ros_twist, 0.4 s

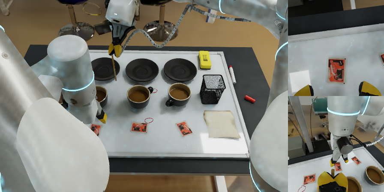R 703 122 277, -71 28 -65, 35 94 3, 4. L 585 209 61, 0 0 -100, 23 97 0, 67. Camera 68 42 831, 64 -3 -77, -3 -100 1

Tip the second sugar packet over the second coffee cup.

right_twist: {linear: {x: 0.000, y: 0.000, z: 0.000}, angular: {x: 0.00, y: 0.00, z: 0.00}}
right_gripper: {position: 0.000}
left_twist: {linear: {x: -0.005, y: 0.006, z: -0.027}, angular: {x: 0.00, y: 0.00, z: 0.01}}
left_gripper: {position: 0.068}
